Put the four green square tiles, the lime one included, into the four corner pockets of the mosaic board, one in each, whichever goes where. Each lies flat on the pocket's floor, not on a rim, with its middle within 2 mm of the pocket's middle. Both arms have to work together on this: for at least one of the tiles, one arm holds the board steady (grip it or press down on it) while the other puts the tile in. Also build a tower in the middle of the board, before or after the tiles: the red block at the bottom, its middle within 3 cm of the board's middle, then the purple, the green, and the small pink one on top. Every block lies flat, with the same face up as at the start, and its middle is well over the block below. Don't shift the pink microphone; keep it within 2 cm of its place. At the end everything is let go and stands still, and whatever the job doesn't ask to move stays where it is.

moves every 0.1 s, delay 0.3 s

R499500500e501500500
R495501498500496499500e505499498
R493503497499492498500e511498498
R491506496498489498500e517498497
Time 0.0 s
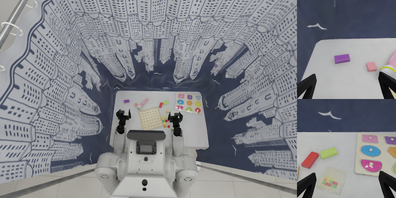C568 R565816340503538592600499498089e556802182 L443811345503536593600500497090e444803186

R491508494498487497500e522497497
R491510490497484495500e526495495
R489513486496482495500e530494495
R490515483495480495500e533493495
R491517480494479494500e535492496
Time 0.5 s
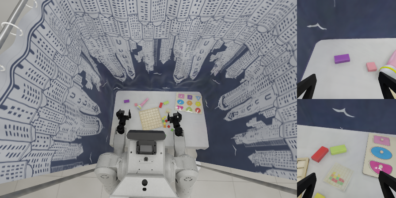C568 R561818339487541590599496516089e563801182 L443811345503536593600500497090e444803186

R494519476493479493500e536490497
R494519472492478494500e537489498
R498519469490478494500e537488499
R502519468490479494500e536487500
R505517467490480494500e534487501
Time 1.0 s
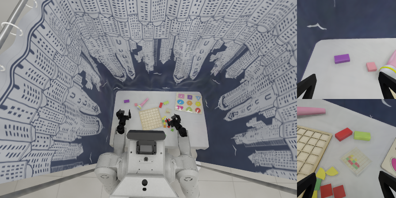C568 R555825330459552575585491552089e579797180 L443811345503536593600500497090e444803186

R507517466489481494500e532486501
R508514467489483495500e529487501
R509511470490485495500e526487502
R510509474492487496500e522488501
R509507478493490497500e518490501
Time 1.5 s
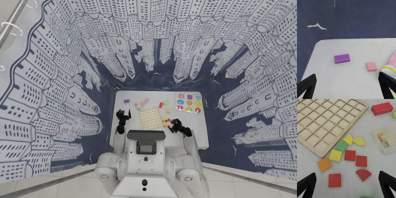C568 R557834314442568545560497580089e596792181 L443811345503536593600500497090e444803186

R507506482494493497500e513492500
R503504488496495498500e507495499
R500502494e502498499
R498501497
R498501497
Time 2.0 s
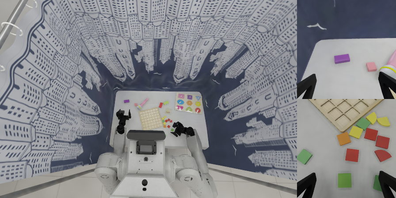C568 R561837304440576525544505590089e605787182 L443811345503536593600500497090e444803186

R498501497
R498501498
R499500498
R499500499
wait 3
R498510500501501500460 L508505497499502500460
R497521500501502501460 L516510493497505500460
R498519500500502501461 L526515489495507500460
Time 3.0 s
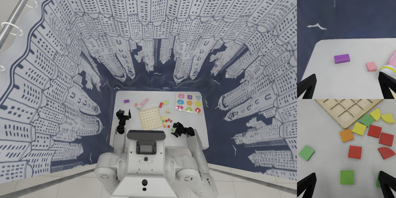C568 R562838303440577524543506590089e606787182 L443811345503536593600500497090e444803186

R498512499499501500482 L528520485494508501460
R499505502 L526518486495507501462
R500502502 L525518486495507501480
R500500502 L528520486494508501500
L527519487494508501500
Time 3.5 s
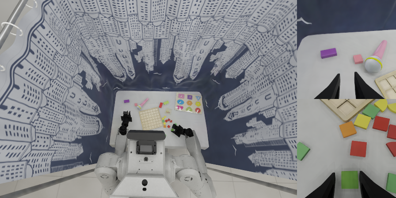C568 R561845302440577524545507589034e603788181 L454815341512540591599499487010e442801184

R500500502 L525519487494507502500
R501499502 L527519486495508502500
R501499502 L526518486495507501500
L525520486494507502500
L524521487494507502500
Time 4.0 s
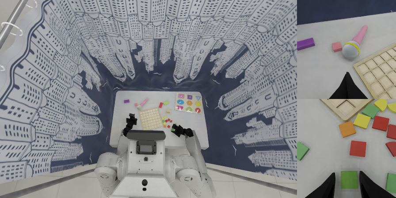C568 R561845302441577525545506589034e603788181 L468823335523548585597500474000e439800181

L523520489495507502500
L512513494497504502500
L508511497498504501500
L507513497498504501500
L506515497498504502500
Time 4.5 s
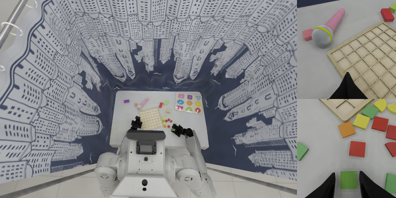C568 R561845302441577525545506589034e603788181 L481831328531555577593499463000e437800181

L507512497498503501500
L505509498
L504508499499502501500
L504508499
L504507499499502501500
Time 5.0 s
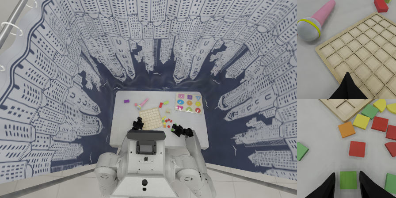C568 R561845302441577525545506589034e603788181 L484837327535558574591499458000e435800182

L503508499499502501500
L503506499
L500504500
hold
hold
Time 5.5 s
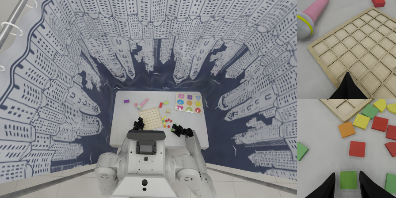C568 R561845302441577525545506589034e603788181 L486840326536560572590499456000e434800183

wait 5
R500503500500498500500 L502505502500500500506
R501505501500497500500 L503511505
R502506501 L502511504
R501505500 L500507502
R500504499 L500504501
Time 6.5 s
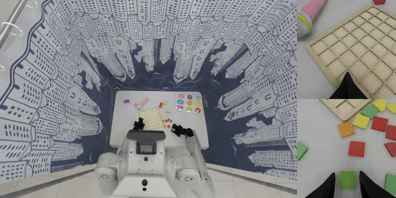C568 R561845302440576525544505590034e603788182 L487842326536560571589500455000e434801184

R499503499 L500504500
L500503499
R499502500 L499503499
R500502500500500500495 L499503498
R500501499500500500495 L499504497
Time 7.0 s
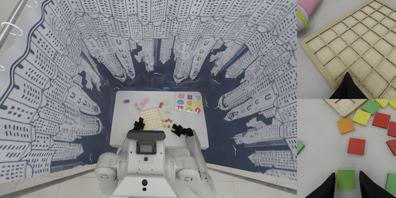C568 R562847302440576524543506590034e604788183 L487845327536560571589500455000e434801185

R500502499500500500492 L498504497
R500502499500500500492 L498505497
R500502499500500500492 L499506496
R501502499499500500492 L499506495
R501502500499500500495 L498506495
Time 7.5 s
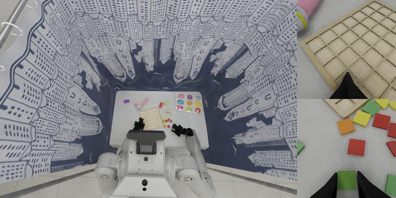C568 R562847302440576524542505590026e604789183 L487845327537559572589500454000e434801185

R501501500500500500495 L499506495
R500494500500500499506 L499505496
R501487500 L499505496
R496484501500496500500 L499505496
R490485501500492501500 L499505496
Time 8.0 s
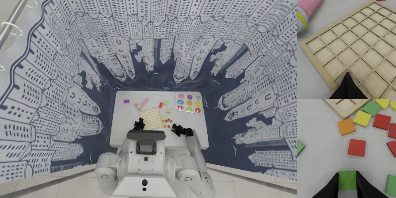C568 R562847303439576523542506590024e604789183 L487845327537558572589500454000e434801184

R485487505500487500500 L499505496
R477485509501483500500 L499505496
R476485513502482500500 L499504497
R478486515502482500500 L499504497
R477488514501482500500 L500504497
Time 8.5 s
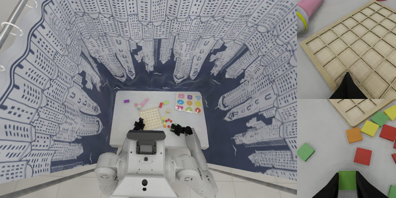C568 R557843302438577515531507595024e608788188 L487845327537558573589500455000e434801184

R477489514501482500500 L500503497
R478490515502482500500 L499503498
R479491515502484500500 L499503498
R487492512501490500500 L499503497
R490494510501491500500 L499504497
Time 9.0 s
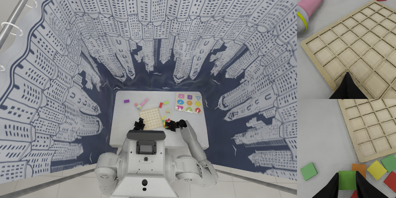C568 R543840306436576494499507600024e613792206 L487845327537558573589500455000e434801184

R488498507501490500500e504500526 L500503497
R488500507500490501500e506498527 L500503497
R492496509501492501500 L499503498
R498497510501497500500 L499503498
R498500506 L499503498
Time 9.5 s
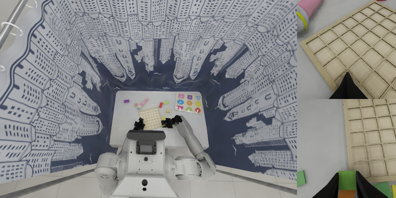C568 R535840309438577482480507598024e613794220 L487845327537558573589500455000e434801184

R498503503e505496509 L500503497
R496503503e506496510 L500503498
R498502504 L499503498
R501498506 L499503498
R500496503 L500503498
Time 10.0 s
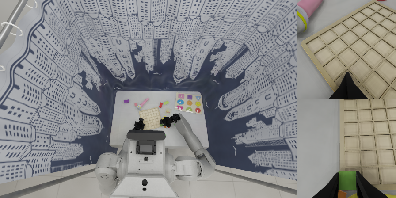C568 R533842312439577480476506597024e614794226 L487845327537558573589500455000e434801184

R499496500 L499503498
R499496499 L499503498
R499497500 L500503498
L500503498
L499503498
L499503498
L499503498
L499503498
L500503498
L500503498
L499503498
L499503498
L500503498
L500503498
R499502501 L499503498
R498503503 L499503498
R498504504 L499503498
R498504504 L499503498
R498504502e503498505 L500503498
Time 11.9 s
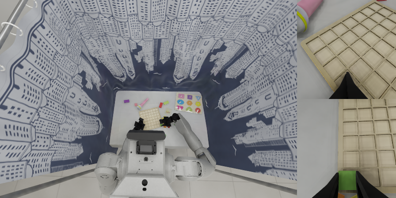C568 R533843314439577479475506597024e614793228 L487845327537558573589500455000e434801184

R498503501e504497505 L500503498
R501502501 L499503498
R502502501 L499503498
L500503498
L499503498
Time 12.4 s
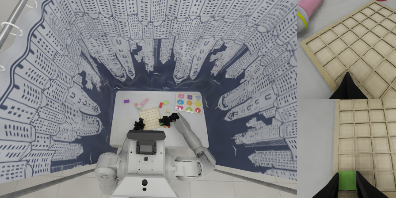C568 R531844315439576479474506597024e614793230 L487845327537558573589500455000e434801184

L499503498
L500503497
L499503497
L499503498
L500503498
L500503497
L499503498
L499503498
L499503498
L499503498
L500503498
R503498498 L500503498
R506495497 L499503498
R504499498 L499503498
R499503500 L500503498
R496504499 L499503498
R495503499 L499503498
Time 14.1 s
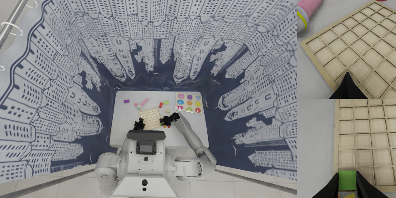C568 R534843315439577480475506597024e615793230 L487845327537558573589500455000e434801184

R496503499 L500503498
R497502499e502498503 L500503498
R498501499e503498503 L499503498
L499503498
L499503498
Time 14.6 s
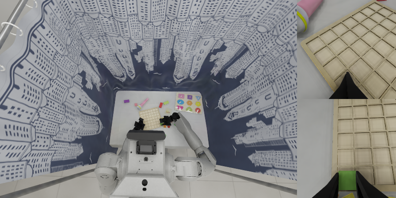C568 R533844316439577480476506597024e615793230 L487845327537558573589500455000e434801184

L499503498
L500503498
L500503497
L499503498
L499503498
L499503498
L500503498
L500503498
L499503498
L499503498
L500503498
R500500500500500500514 L500503498
R500500500500500500507 L499503498
L499503498
L499503498
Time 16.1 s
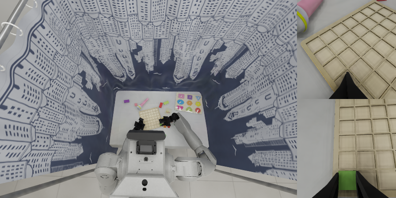C568 R532845315439577479475506597026e616792231 L487845327537558573589500455000e434801184

L500503498
L500503498
L499503498
R500494500 L499503498
R500488500 L500503498
R507480511500498500513 L500503498
R513476521501497500513 L499503498
R516484528502497499508 L499503498
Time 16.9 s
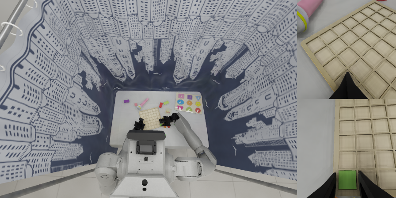C568 R532844315439576479475507597032e616792231 L487845327537558573589500455000e434801184

R515495524e508491522 L499503498
R511502516500499500500e508491517 L500503498
R510503511 L500503497
R508502509500499500500 L499503498
R503504503 L499503498
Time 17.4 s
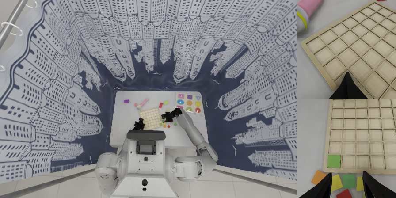C568 R538836324440577477471505596044e619789239 L487845327537558573589500455000e434801184

R499506500e505495504 L499503498
R498508498e506495504 L500503498
R502508498 L500503497
R502507500 L499503498
R501505499 L499503498
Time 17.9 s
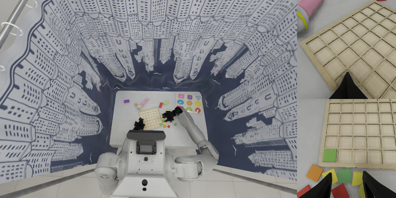C568 R539839325440576476470506595044e620788242 L487845327537558573589500455000e434801184

R500503499 L500503498
R500502499 L500503498
L499503498
R500502499 L499503498
R499502499 L499503498
L500503498
L500503498
L499503498
L499503498
L499503498
L500503498
L500503497
L499503498
L499503498
L499503498
R499507498501500500500 L500503498
R497512496502500500500 L500503498
R498514493502500500500 L499503498
R499510494 L499503498
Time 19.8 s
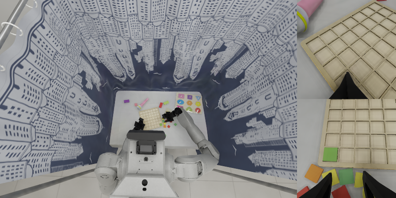C568 R540841325440576476470505595044e621787242 L487845327537558573589500455000e434801184

R500508496 L499503498
R500506499 L500503498
R500505499 L500503498
R500504499 L499503498
R501503499 L499503498
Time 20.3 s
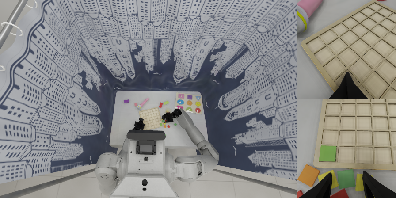C568 R539845325440577479470503595044e620788240 L487845327537558573589500455000e434801184

R501502499 L500503498
R501502499 L500503498
R501502499500500500511 L499503498
R501502499500500500511 L499503498
R501502499499499500506 L499503498
R502502498 L499503497
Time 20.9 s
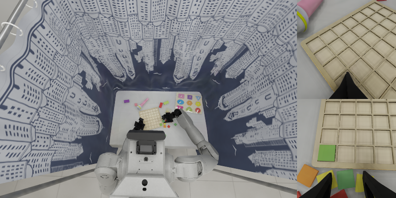C568 R539846325439577479470502595046e620788240 L487845327537558573589500455000e434801184

R501502499 L500503498
L500503498
R500498499 L499503498
R499494499 L499503498
R499493499499500499500 L499503498
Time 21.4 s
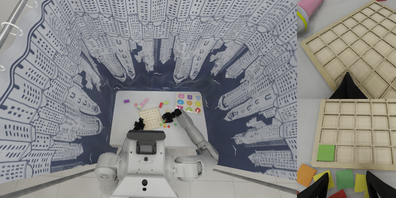C568 R539846325439576479470502595053e620788240 L487845327537558573589500455000e434801184

R499493500497500499500 L500503498
R500495501498500500483 L499503498
R498496502500500501483 L499503498
R498496503501500501492 L500503498
R498496503 L500503498
R498495503 L499503498
